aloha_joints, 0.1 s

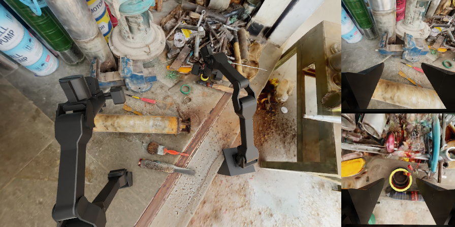R joints 11 141 126 -59 11 34, 541 -238 39, 31 -15 -94, -42 -91 0, 73. L joints 0 70 73 -43 0 0, 355 305 280, 77 0 -64, 0 -100 1, 86. Camera 37 90 766, 35 -8 -93, -15 -99 3
[0.000, 1.219, 1.279, -0.750, 0.002, -0.007, 1.00, 0.186, 2.460, 2.202, -1.023, 0.201, 0.590, 0.85]

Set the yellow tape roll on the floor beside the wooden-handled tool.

[0.000, 1.219, 1.279, -0.750, 0.002, -0.007, 1.00, 0.185, 2.467, 2.194, -1.003, 0.197, 0.586, 0.86]
